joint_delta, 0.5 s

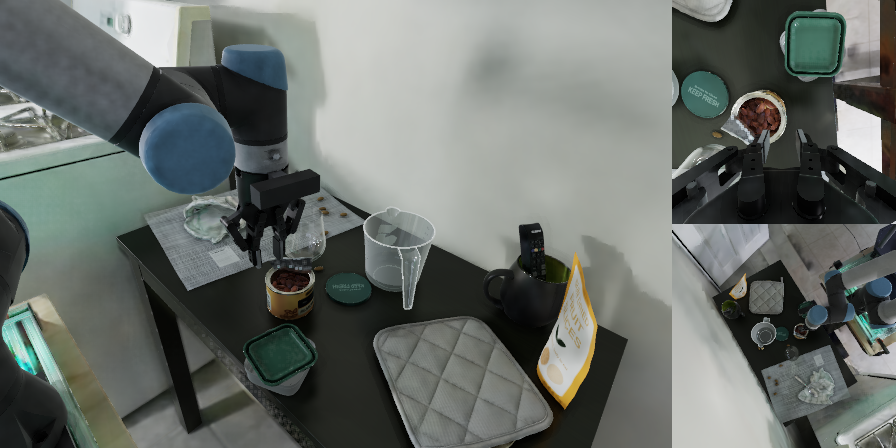R joints -201 -95 135 -131 -90 77, 385 -3 128, 0 0 -100, -99 13 0, 31. Camera 100 -421 503, 61 58 -54, 71 -71 5

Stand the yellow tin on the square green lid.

R488576540385500488501
